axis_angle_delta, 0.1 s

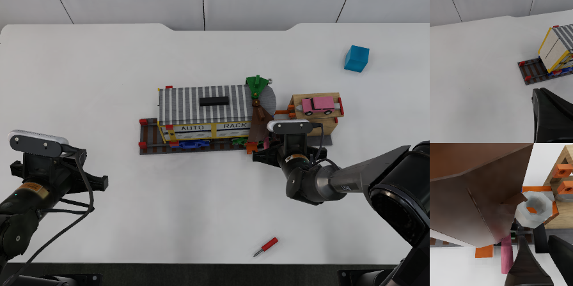R 333 -160 65, 69 2 -72, 3 -100 0, 30. L 244 259 233, 75 -15 -65, -19 -98 1, 0. Camera 11 5 845, 38 0 -92, -2 -100 -1

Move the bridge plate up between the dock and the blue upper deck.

right position: 0.2 -0.2 0.3; rotation: -0.34 -0.94 -0.05 1.2; gripper: 0.0
left position: 0.0 0.0 0.0
